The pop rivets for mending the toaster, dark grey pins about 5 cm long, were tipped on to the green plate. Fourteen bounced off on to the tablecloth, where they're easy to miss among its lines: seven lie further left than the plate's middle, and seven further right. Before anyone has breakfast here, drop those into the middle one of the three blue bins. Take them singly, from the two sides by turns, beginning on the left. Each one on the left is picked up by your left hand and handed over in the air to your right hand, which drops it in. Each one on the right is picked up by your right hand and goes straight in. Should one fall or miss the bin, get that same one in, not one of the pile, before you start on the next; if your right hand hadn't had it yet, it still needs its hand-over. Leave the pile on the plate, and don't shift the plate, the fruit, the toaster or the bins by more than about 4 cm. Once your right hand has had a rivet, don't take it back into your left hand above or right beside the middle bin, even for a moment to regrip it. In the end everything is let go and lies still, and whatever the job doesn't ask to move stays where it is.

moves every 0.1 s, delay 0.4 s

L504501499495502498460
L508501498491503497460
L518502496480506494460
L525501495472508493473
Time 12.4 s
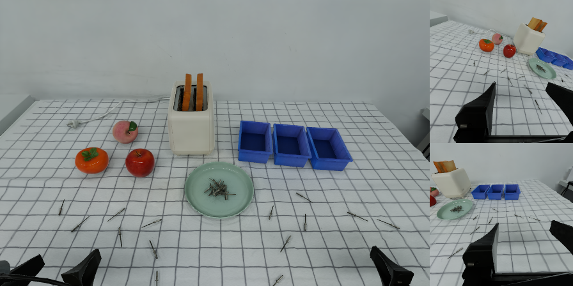C542 R588601290498541591600503501100 L447602287513543589597476497100

L533503495466508493487
L536506496464508496500
L536510497463505500500
L535514498463503506500
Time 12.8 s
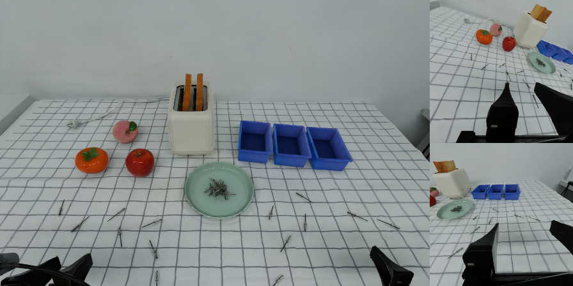C542 R588601290498541591600503501100 L451604286520559578596472497042

L536520496464503511500
L538525494465503514500
L535528492470501517500
L531528491475501519500
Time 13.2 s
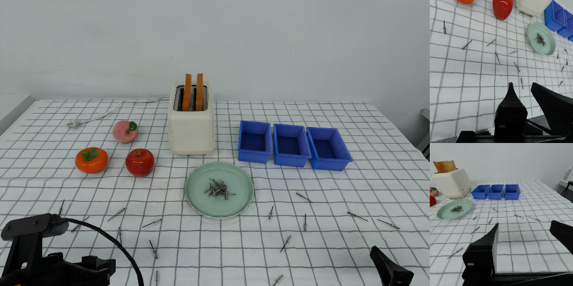C542 R588601290498541591600503501100 L463608285526586544595470501039

L522523491482500516500
L514516493489500511500
L506508495494499507500
L502503497497499503500
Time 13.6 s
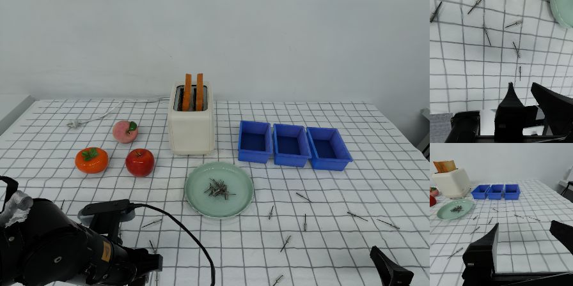C542 R588601290498541591600503501100 L475617283510599508599490505039

hold
hold
hold
L500504507500498501483
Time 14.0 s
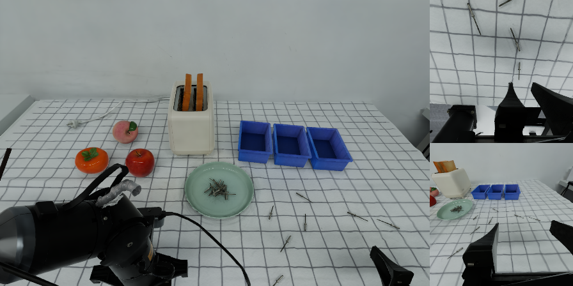C542 R588601290498541591600503501100 L479622282501600499600499506039

L500509514500497501483
L500516523500495501493
L500521530501493500500
L501520528502495499500
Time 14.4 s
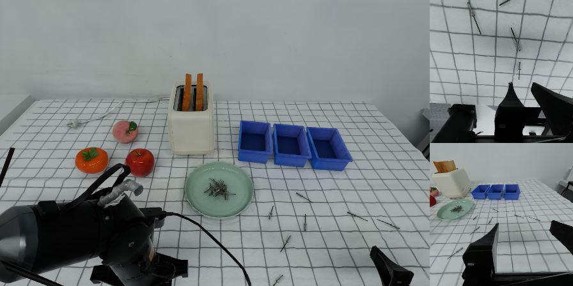C542 R588601290498541591600503501100 L479622282500600498600500506030

L501516521502497499500
L501512514
L502510510
L502506507
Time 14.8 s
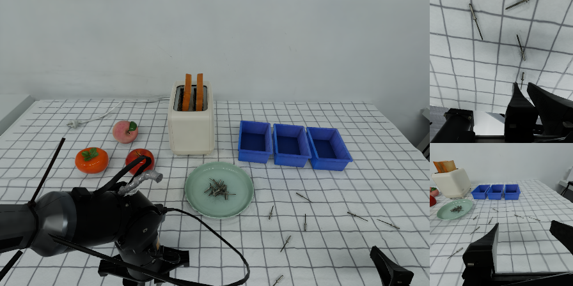C542 R588601290498541591600503501100 L478628288498600496599502513023

L501504506
L501504505
L501504504
L500504504
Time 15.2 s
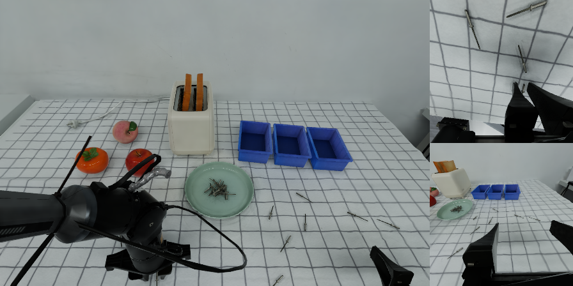C542 R588601290498541591600503501100 L478631290498600497599502515023

L500504504
L501504504
L500504504
L500504504501500499478
L500504504501500499478
L499504502501500500492
L498504501
R495502499496499503460 L499503501
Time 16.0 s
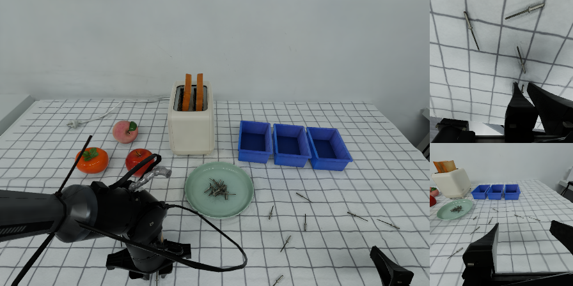C542 R588601290498541591600503501100 L478631291499600497599501514009

R490505498492497505460 L499503501
R477508496483494511460 L502494501500501497500
R466508494477491516473 L506484502500502495500
R457502494474489519486 L523471504500505484500
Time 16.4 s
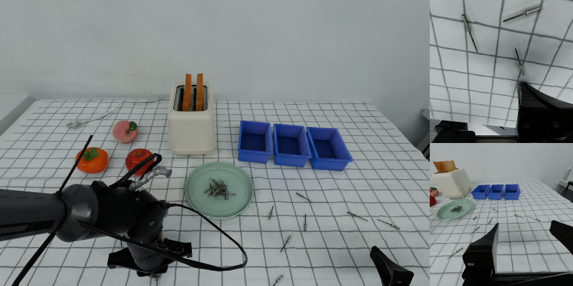C542 R588601290498542591600503501085 L479631291499600498599501514001

R453499494474488520500 L541459507501507474500
R449495494474488521500 L555457507500509467500
R448492495474489522500 L562460507500510465500
R446488498474491523500 L565464507500510464500
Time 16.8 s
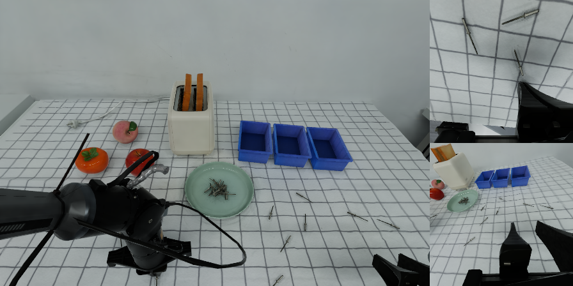C542 R579607288482562576598520506039 L480629293504600498599496512001

R444485500475490524500 L567466508500510463500
R441482504476491525500 L568469509500510463500
R440480507476491526500 L569470509500510463500
R444479511479493525500 L564471508500510466500
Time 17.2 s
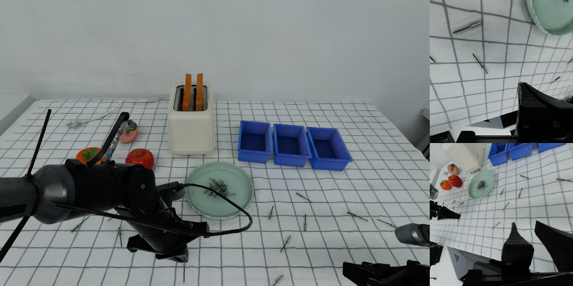C542 R563607285457576549589545507039 L498618295539592495592461503002

R449480514482494523500 L558472507501509468500
R461483512488496518500 L544476504501507475500
R472487511492497513500 L532479502501505481500
R484491507497498507500 L520483499501503488500
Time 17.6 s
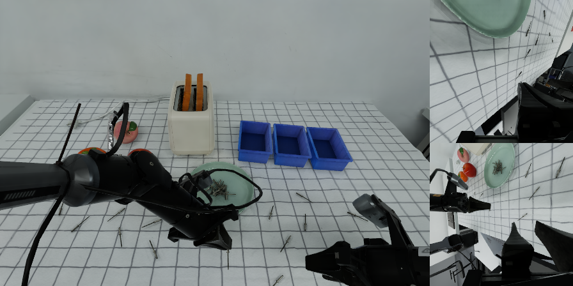C542 R545603287434572522573568497039 L519611299570571489571429495002

R491493504499499504500 L512486497501503493500
R495494503 L508488496500502495500
R496495503 L507489496500502496500
R496495503 L507489496500502496500
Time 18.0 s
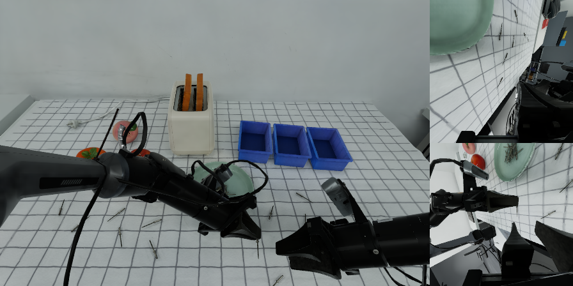C542 R536601290424563511562577487039 L529608301582556486555417493002

R496495503 L506489496500502496500
R497496502 L505491497500502497500
R498497501 L503493498
L502495499
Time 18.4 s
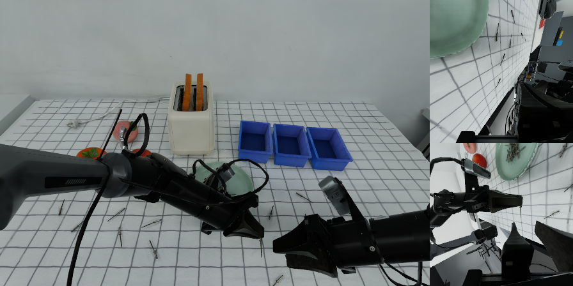C542 R535600290423563511562578487039 L530607301582555486554416492002

L500497500
L500498500
hold
R493508501501500500489
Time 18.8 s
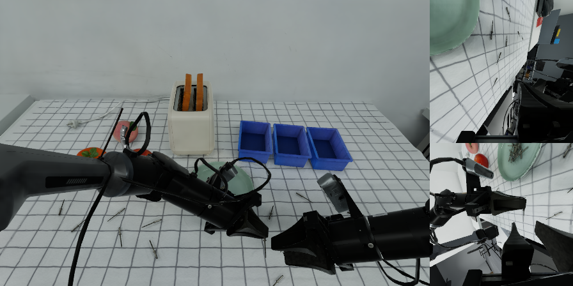C542 R534599290422562511561578488039 L531606300584553484552415492002

R487515502501500500489
R485520503501500500487
R487523503500502499491
R492518502500502498494
R496514501
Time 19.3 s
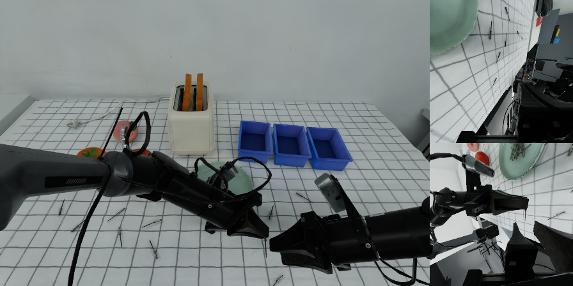C542 R532600290421561510560579490029 L531605300584552484552415491002

R500509500499501498481
R502507499499501498481
R501503499499501500495
R501502499
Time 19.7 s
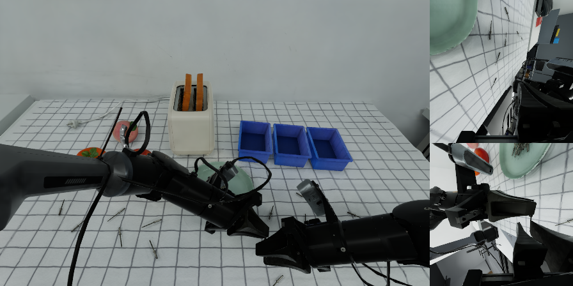C542 R527605291421561510560579490019 L531605300584552484552415491002

R501502499
R501502498
R501502499 L500501500500500500520
R501502499 L499500500500500500520
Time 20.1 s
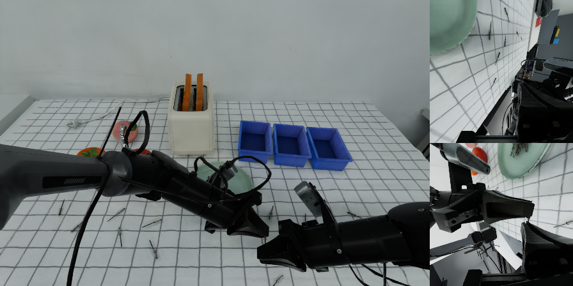C542 R527606292422562511561578491001 L531605300584552484552415492002

R512499502500500498500 L489500501500499502512
R522496505501499495500 L479499503500498503500
R537493526504498488500 L463501504498492512500
R546490546508497483500 L449505504495487521500
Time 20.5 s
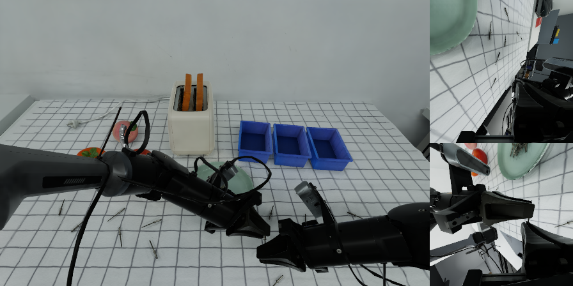C542 R527606292422561511560579488001 L531605300584552484552415492020

R547491565510496478500 L442510503494482528518
R544496572509497476500 L439515504494480531518
R540500576509497475500 L438518504494479531509
R538501579509498475500 L438520504495478531500
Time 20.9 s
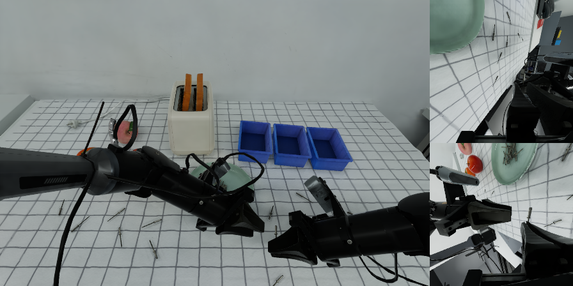C542 R536605299427568512567574489001 L524603300580559487559419495020

R536501580509498475500 L438521504495478531500
R536501582509498475500 L438521502495478531500
R536502582509498474500 L440523501495479531500
R536503582510499474500 L440525499495479531500
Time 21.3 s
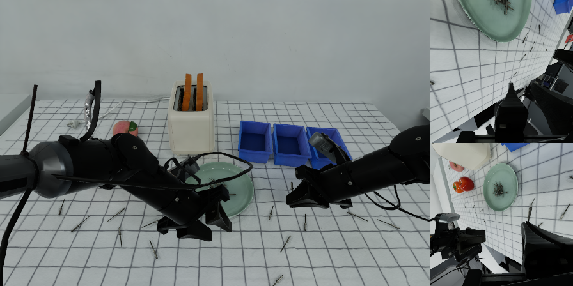C542 R548604324446582517583555497001 L506606300557582495581444514038

R536508582510499474500 L449528498495482529500
R534512582510498475500 L457531497495484527500
R528521572509498477500 L471528497496488520500
R523527561508498480500 L481524497497491515500
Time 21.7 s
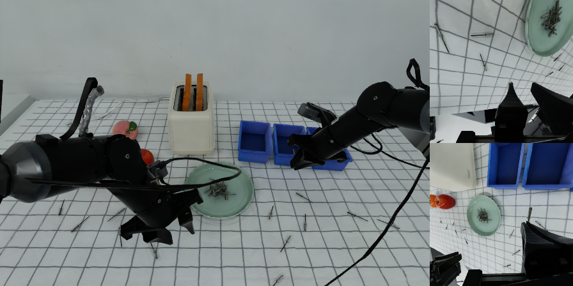C542 R557606350469592522595532503001 L487612302527596501590474536038

R515524540507499486500 L488515498499495509500
R509517526506499491500 L492510498499497505500
R504504517506499495500 L494507499
R502493514506499498500 L494506498
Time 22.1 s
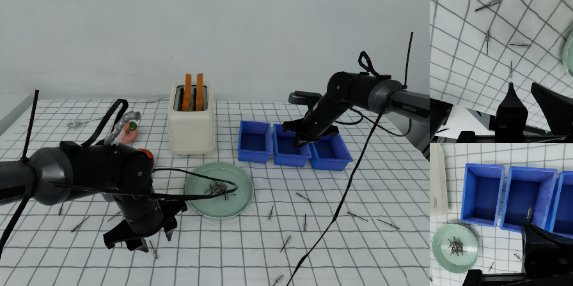C542 R566616374491596528600507507001 L478620301504600500587496550038

R501489512506499498500 L494506498
R501488511506499498500 L495505498
R501489510505499499500 L496504499
R501490510505499499500 L497503500
